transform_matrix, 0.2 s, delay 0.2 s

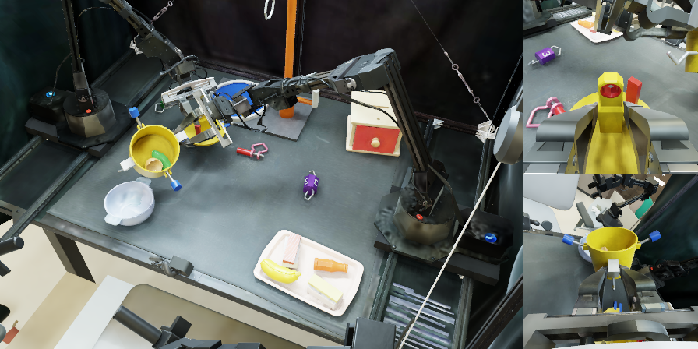R -69 126 159, -72 64 -28, 39 70 59, 20. L 54 129 110, -59 -71 -38, -76 64 -3, 24. Camera -772 -386 948, 62 26 -74, 39 -92 0
right matrix: -0.573 0.392 -0.720 -0.069 -0.319 0.702 0.636 0.126 0.755 0.594 -0.277 0.159; gripper: 0.020
left matrix: -0.263 -0.764 -0.589 0.054 -0.275 0.645 -0.713 0.129 0.925 -0.026 -0.379 0.110; gripper: 0.024

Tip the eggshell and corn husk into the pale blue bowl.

right matrix: -0.758 0.437 -0.484 -0.083 -0.340 0.368 0.866 0.217 0.557 0.821 -0.130 0.178; gripper: 0.000
left matrix: -0.246 -0.763 -0.597 0.053 -0.296 0.646 -0.704 0.132 0.923 0.004 -0.385 0.103; gripper: 0.000
